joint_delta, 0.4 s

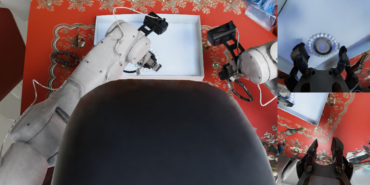R joints -26 -31 24 -104 -19 18 71, 447 -253 124, 28 13 -95, 42 -91 0, 46. L joints 29 -97 -36 -38 52 -4 -62, 538 -18 11, 23 -20 -95, -64 -77 1, 102. Camera 93 2 1041, 30 0 -95, 0 -100 0

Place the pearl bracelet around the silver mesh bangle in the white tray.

R500500500500500500500499 L499516495456495512469501
